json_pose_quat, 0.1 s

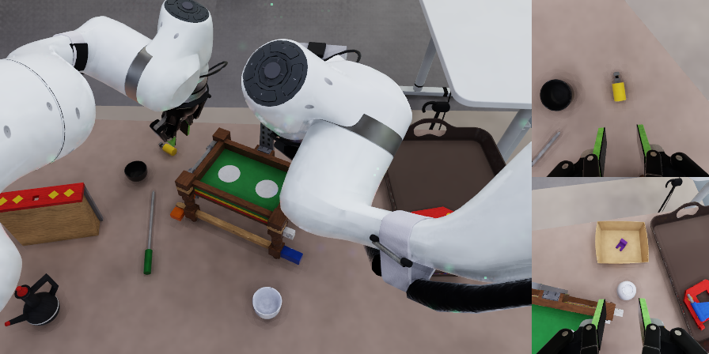R 523 -135 221, 52 -24 -82, -23 -96 14, 42. L 650 165 93, 16 22 -96, 79 -61 0, 39. Camera 12 -52 743, 63 2 -78, 3 -100 0
{"right": {"position": [0.523, -0.135, 0.221], "rotation": [0.102, 0.949, -0.088, 0.285], "gripper": 0.042}, "left": {"position": [0.650, 0.165, 0.093], "rotation": [0.063, -0.888, -0.439, -0.124], "gripper": 0.039}}

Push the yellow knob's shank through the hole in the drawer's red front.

{"right": {"position": [0.523, -0.136, 0.221], "rotation": [0.101, 0.949, -0.088, 0.286]}, "left": {"position": [0.658, 0.174, 0.077], "rotation": [0.084, -0.872, -0.454, -0.160], "gripper": 0.040}}
